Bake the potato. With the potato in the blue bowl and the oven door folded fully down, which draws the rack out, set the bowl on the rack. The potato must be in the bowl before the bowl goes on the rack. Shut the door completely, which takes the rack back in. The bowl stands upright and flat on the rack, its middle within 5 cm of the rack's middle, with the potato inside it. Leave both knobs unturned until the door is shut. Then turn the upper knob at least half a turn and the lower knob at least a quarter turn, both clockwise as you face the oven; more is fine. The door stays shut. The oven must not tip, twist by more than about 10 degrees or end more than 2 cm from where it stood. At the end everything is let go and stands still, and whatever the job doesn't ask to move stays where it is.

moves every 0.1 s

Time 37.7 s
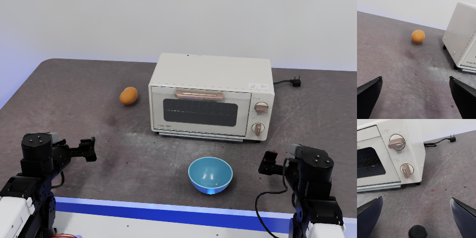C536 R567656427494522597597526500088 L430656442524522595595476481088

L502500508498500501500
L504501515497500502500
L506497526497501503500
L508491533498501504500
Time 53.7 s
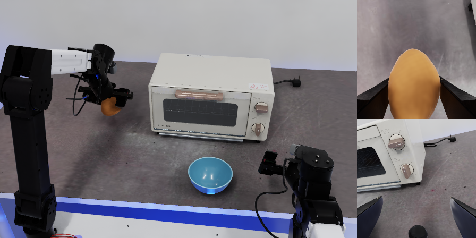C536 R567656427494522597597526500088 L447660488512588546596500474058

L510494462
L513494464500500500490
L518495466
L519495467
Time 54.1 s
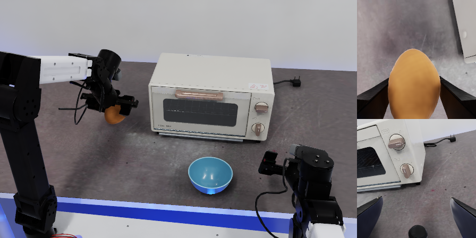C536 R567656427494522597597526500088 L453658475513588546596500472058

L522496469
L523497471500499499490
L525498473
L525498474
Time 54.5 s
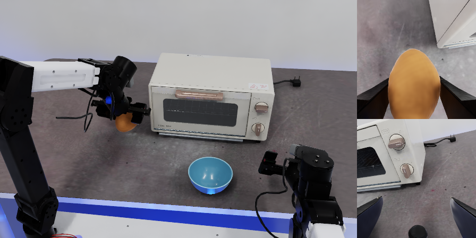C536 R567656427494522597597526500088 L463657465514588546595500470058

L527498476
L527499476
L528499478
L529498480501498500490
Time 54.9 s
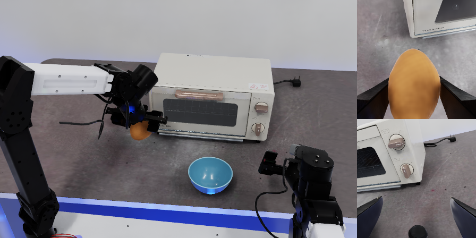C536 R567656427494522597597526500088 L475658456514588545595500470058

L529497481
L529497481
L529498482
L529498482500498500490
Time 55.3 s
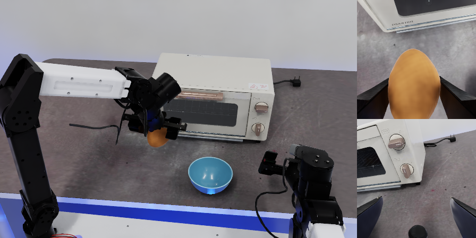C536 R567656427494522597597526500088 L487658448515588545595500469058

L529498482
L529497481
L528498481
L525498484
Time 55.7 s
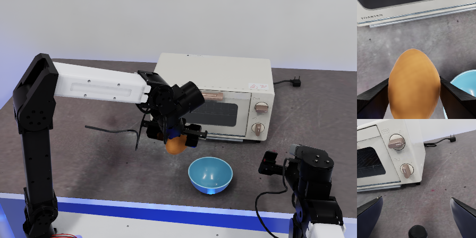C536 R567656427494522597597526500088 L500658441515588545595500469058

L516498489
L512498492501498501490
L510497493
L510498493
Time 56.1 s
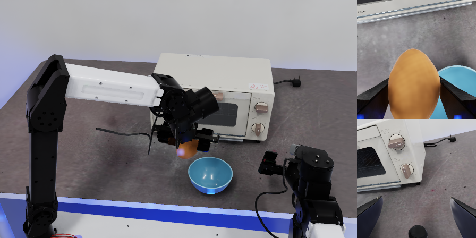C536 R567656427494522597597526500088 L506658437515588545595500469058

L508498494
L506498496
L504498497
L503497498
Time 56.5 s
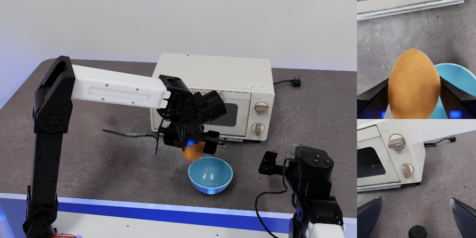C536 R567656427494522597597526500088 L509658435514588545595500469058

L503497498
L504498497
L502498498
hold
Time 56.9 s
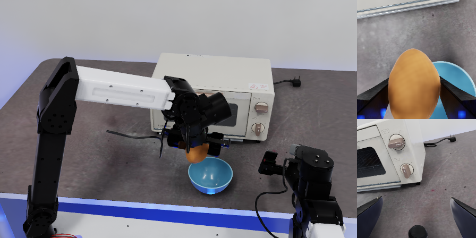C536 R567656427494522597597526500088 L512658433514588545595500469058

L497498501
L497498502
L497498501
L497498502
L497498502
L497498501
L497498502
L497498502
L497498502
L497498502
L497498502
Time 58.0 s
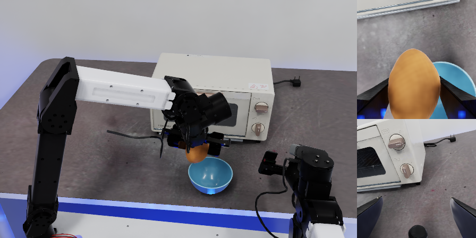C536 R567656427494522597597526500088 L512658433514588545595501469058

L498498501
L498498501
L499499500
hold
L504499496
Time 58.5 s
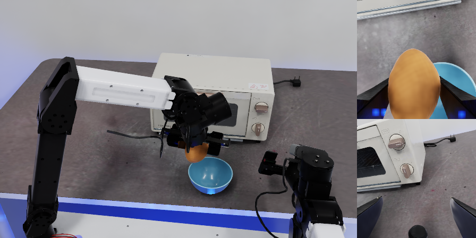C536 R567656427494522597597526500088 L512657434513588546595501470058

L509500491
L516502484500501500490
L519504480
L517511482
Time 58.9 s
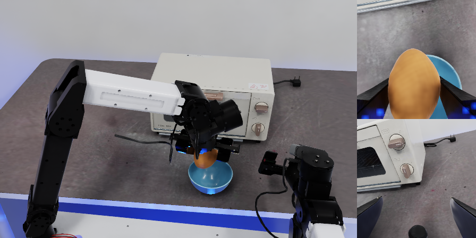C536 R567656427494522597597526500088 L518658428514588546595501469058

L512516487
L507514493
L504513497
L500514500
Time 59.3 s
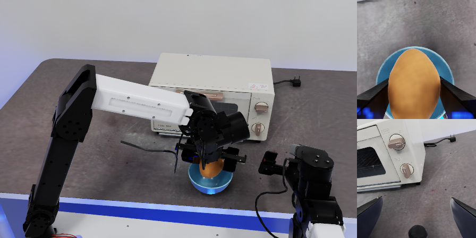C536 R567656427494522597597526500088 L521663425514588546595501469058

L499515500
L499512500
L500510500
L500510500
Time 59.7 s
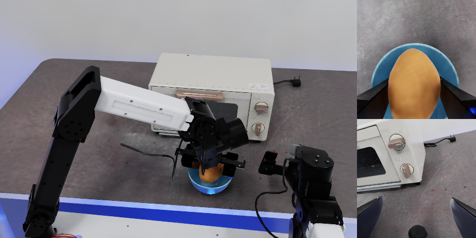C536 R567656427494522597597526500088 L521667425514588546595501469058

L499510500
L499510500
L499508500
L499505500
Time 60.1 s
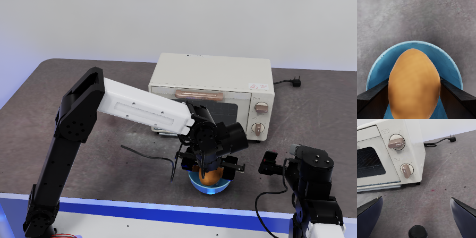C536 R567656427494522597597526500088 L521670425514588546595501469058

L499503500
L499502500
L498502500
L498502500
L499502500
L499502500
L499502500
hold
L499502500
L499502500
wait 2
L498501500
hold
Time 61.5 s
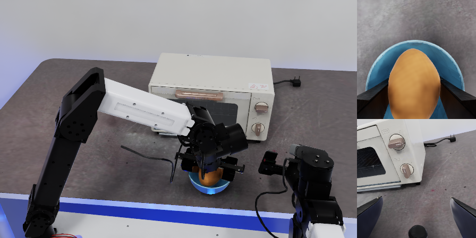C536 R567656427494522597597526500088 L520670425514588546595501469058

hold
hold
R500500500500500500460 L500500500501500500514
R500500500500500500460 L500500500501500500512
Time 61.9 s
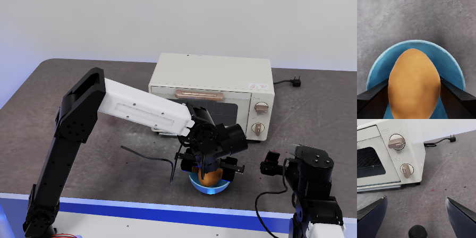C536 R567656427494522597597526500067 L520670425513588546595502469064

R500500500500500500460 L500500499500500500510
R500500500500500500469
R500500500500500500481
R500500500500500500492
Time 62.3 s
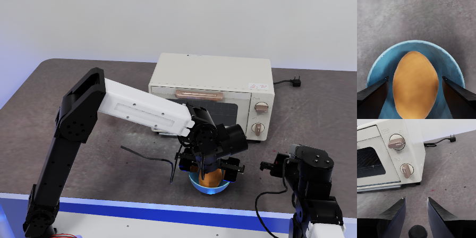C536 R567656427494522597597526500027 L520670425514587547595502470069

hold
hold
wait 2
L500492499502502502500
L500484498505504504500
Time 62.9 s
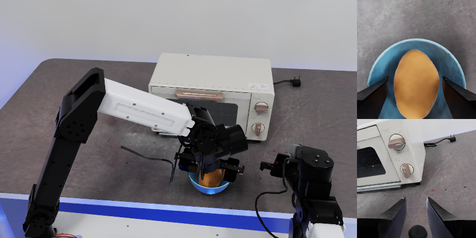C536 R567656427494522597597526500026 L520670424513588547595503469069

L499473501510508507500
L497467504514510510500
L494470509516511511500
L492476512517511512500
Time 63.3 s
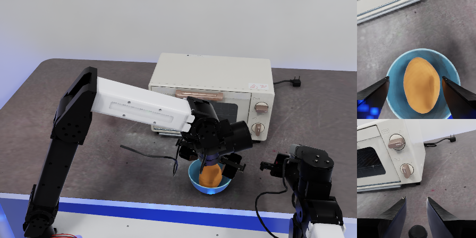C536 R567656427494522597597526500026 L519660425510580559589519459069

L491482516517511512500
L490486517516511512500
L491487518516512512500
L492486519516512511500
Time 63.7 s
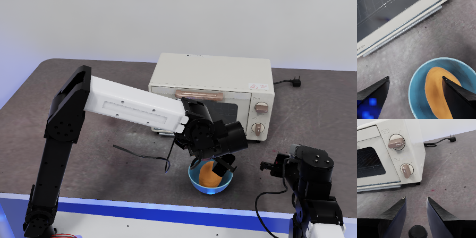C536 R567656427494522597597526500026 L516655430508570571578540452069

L493486520517511511500
L493486520517511511500
R493501497498501500500 L493486519516511511500
R486502495495502501500 L493485519516511511500
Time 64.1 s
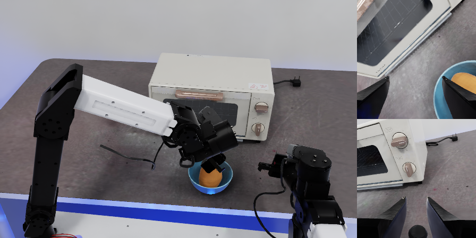C536 R564656426493523597597526501026 L512652436510557582564559451069

R481504492492505501500 L493485519516511511500
R480506490490508501500 L494485518517511511500
R480507489489510501500 L494484518517511510500
R480505489490512501500 L495483518516511510500
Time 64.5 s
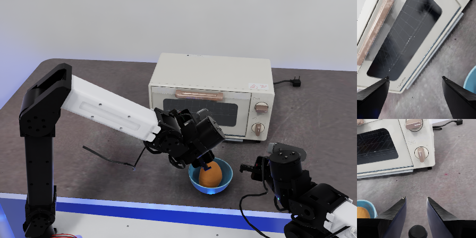C536 R554658422496537593597525495026 L509648442515542589547576456069

R479504489490511502500 L495483519516511510500
R478503489491511503500 L495483518516512510500
R477504489491510503500 L495483517516512510500
R476505489490510503500 L496483516516512509500
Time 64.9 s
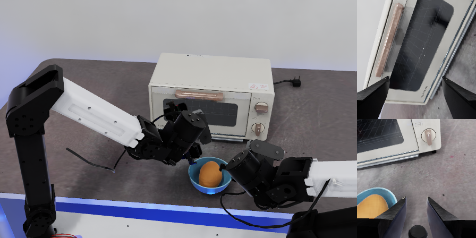C536 R543660418503549587595525483026 L505645448523528593530589466069

R478505489491509502500 L497483516516512509500
R481505489492508502500 L497483515516512509500
R490503493495506501500 L500485510511509506500
R493502495496505500500 L499486509511509506500
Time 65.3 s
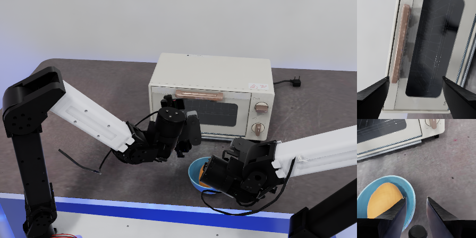C536 R535661415508558581593525473026 L503641453530517594516596478069

R493503495496504499500 L498487510511510506500
R495503496497502499500 L498488509510508505500
R500502497 L500487507509508504500
R502501499 L499489506509507504500
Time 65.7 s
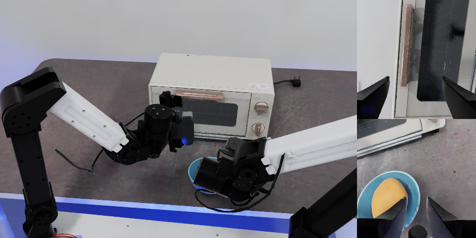C536 R533661414509560579592525471026 L501639457538510592506599487069

R502500499 L498491507508506504500
R502500499 L499491506508506503500
R502500500 L500492503505505501500
R502501500 L500493503505505502500
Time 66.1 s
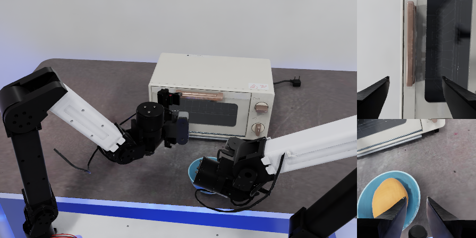C536 R533661414509560579592525471026 L500638459542506590501600494069

R502501500 L500493504506505502500
R502501500 L499492504506504502500
R502500500 L501493501504503500500
R503500500 L501496500
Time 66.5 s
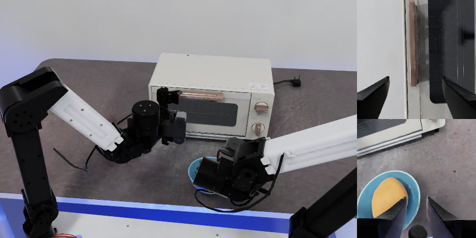C536 R533661414509560579592525470026 L500637460545503589498600498069

R503500500 L501496500
R502500500 L501497500
R502500500 L501497500
R503500500 L501497500
R502500500 L501497499
R502500500 L501497499
R502500500 L501497500
R502500500 L501497500
R503500500 L501497500
R502500500 L501496500
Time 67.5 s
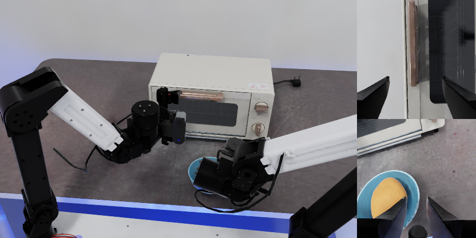C536 R533662414509560579592524470026 L500637460545503589498600498069

L501496500
L501497499
L501497499
L501497500
L501497500
L501497499
L501497499
L501497500
L501497500
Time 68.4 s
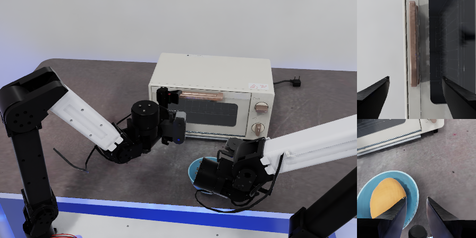C536 R533662414510560579593524470026 L500637460545502589498600498069

L501497499
L501498500
L501497500
L501497499
R501505505 L504497505501501500471
R501510510 L508497511501501500471
R499512512 L511497514500501499482
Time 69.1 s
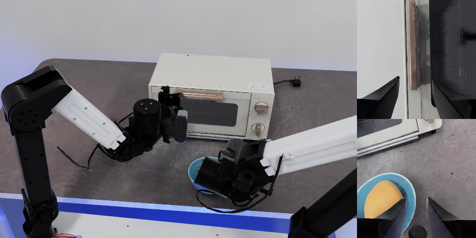C536 R535664416512559580592524469026 L501636462546502589498600499042

R496512510 L511498512
R496511508 L509498511
R496509506 L507498509
R496507505 L506497507
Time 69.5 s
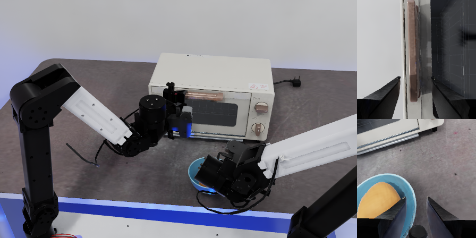C536 R535667419511559580592524469026 L504637466546503589497600498040

R496507504 L506498506
R496507504 L506498507
R496508504 L506498507
R496507504 L505497506
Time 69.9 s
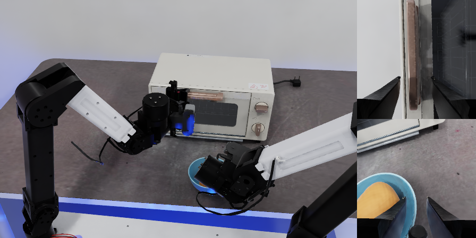C536 R535670421512559580592524469026 L506637468546503589497600498040

R496504503 L503497503
R497501501 L502498501
R497501500 L502498501
R497501500 L502498501
R497501500 L502497500
R497501500 L501497500
R497501500 L502497500
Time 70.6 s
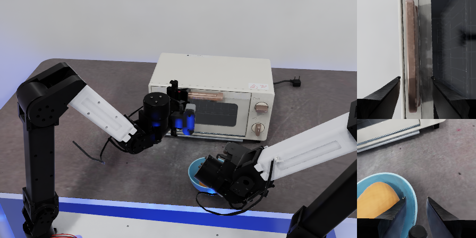C536 R534670421511559580592524469026 L506637469546503589497600498040

R497501500 L502497500
L501497500
L502497500
L502497500
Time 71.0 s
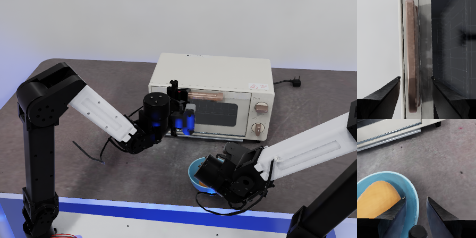C536 R534671421510560579592524470026 L506637469546503589497600498040

L501497500
L501497500
L502497500
L502497501
L501497500
L501497500
L502497500
L501497500
L501497500
L501497500
L501497500
L501497500
L501497500
L501498500
L501498501
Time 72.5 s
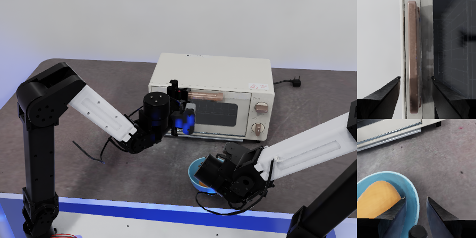C536 R534671421510560579592524470026 L506636469546503589498600498040

hold
hold
hold
hold
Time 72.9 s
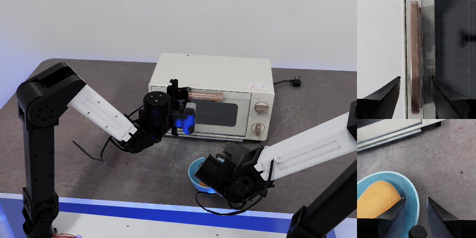C536 R534671421510560579592524470026 L507636469546502589498600498040

R501500500500500500474 L500500500500500500460
R501500500500500500474 L500501500500500500460
R500500500500500500486 L500501500500500500474
R500499500500500500492 L500499500501500500487
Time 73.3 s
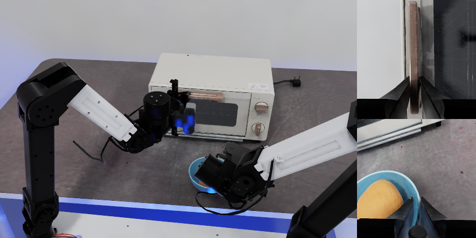C536 R534671421510560579592524470009 L507636469546503589498600498014

R500499500500501500492 L500499500501500500487
R501500500500501500492 L500499500501500500487
R505492500
R508484500
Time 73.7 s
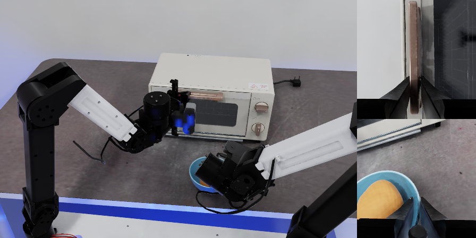C536 R534670421510561579592524470009 L507636469546503589498600498014

R517476501
R524474501
R531478501 L499500493501500501490
R534484501 L498501486502500503490
